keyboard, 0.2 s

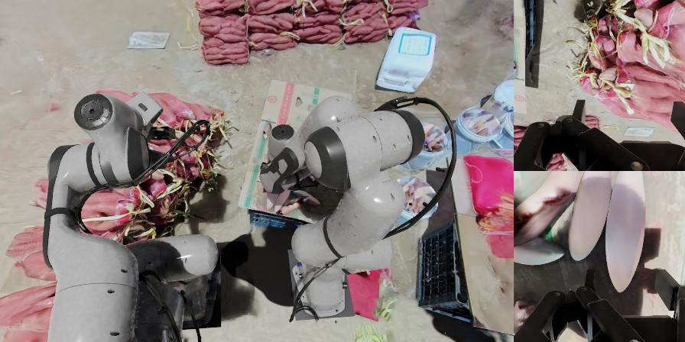R 85 1067 531, 2 100 2, -96 1 29, 65. L -307 710 493, -4 89 45, -100 -2 -6, 89. Camera 1138, 0 88 47, 100 0 0

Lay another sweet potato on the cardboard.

R> f19
